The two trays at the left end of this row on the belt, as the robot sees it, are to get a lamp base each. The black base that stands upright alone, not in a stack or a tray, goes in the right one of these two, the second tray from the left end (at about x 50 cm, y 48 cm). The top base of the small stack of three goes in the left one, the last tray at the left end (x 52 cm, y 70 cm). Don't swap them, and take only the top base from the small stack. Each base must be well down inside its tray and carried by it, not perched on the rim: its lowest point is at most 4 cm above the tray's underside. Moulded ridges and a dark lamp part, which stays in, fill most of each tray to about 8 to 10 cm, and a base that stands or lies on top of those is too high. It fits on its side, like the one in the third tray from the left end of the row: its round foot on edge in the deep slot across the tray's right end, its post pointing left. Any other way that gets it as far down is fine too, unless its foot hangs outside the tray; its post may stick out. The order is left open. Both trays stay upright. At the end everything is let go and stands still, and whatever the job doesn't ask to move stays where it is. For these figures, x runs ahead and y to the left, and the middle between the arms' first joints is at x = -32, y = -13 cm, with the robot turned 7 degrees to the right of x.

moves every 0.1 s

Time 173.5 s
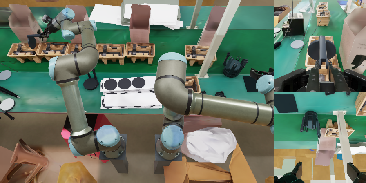C559 R655699400502553585400501501088 L324745516418557500501500600018

L491507506
L496504502
hold
hold
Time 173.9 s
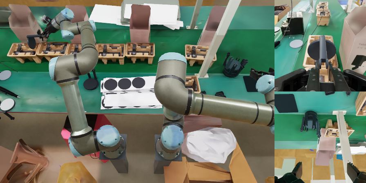C559 R655699400502553585400501501088 L322747517418558500500500600018

hold
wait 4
L500505499500501502490
L499512498499502503490
L499517498499502503490
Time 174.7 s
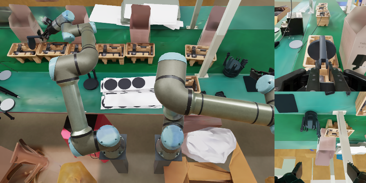C559 R655699400502553585400501501088 L322749517417556501501500600018

L500517500
L501523501
L501528501
L501534500
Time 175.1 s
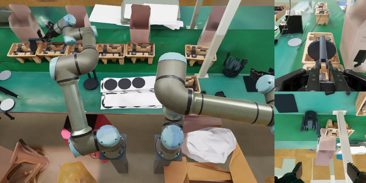C559 R655699400502553585400501501088 L322756517417555502502500600018

L500537500
L500538500
L499536501
L500531500
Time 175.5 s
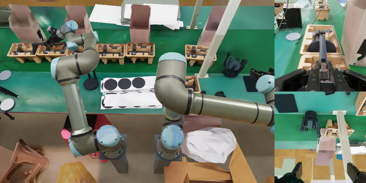C559 R655699400502553585400501501088 L322768517417555502502500600018

L499528500
L500522499
L499519500
L500511500
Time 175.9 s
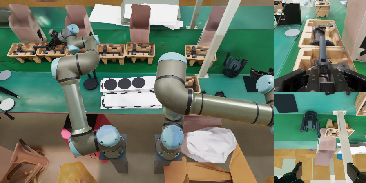C559 R655699400502553585400501501088 L322775517417555502502500600018

L500507500
L500502500
hold
hold
L500502500
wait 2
